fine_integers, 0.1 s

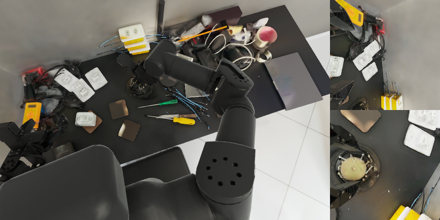R 493 -126 55, 29 23 -93, 62 -79 0, 74. L 378 225 243, 83 -11 -55, -14 -99 0, 108. Camera 105 -143 887, 24 -8 -97, -31 -95 0
49278,-12551,5470,-28054,-9660,-5439,7377,37842,22519,24281,27055,-1845,14513,10800

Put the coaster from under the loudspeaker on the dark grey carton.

49195,-12557,6576,-28054,-9661,-5438,7376,38001,21649,23537,27250,-1729,14319,10800
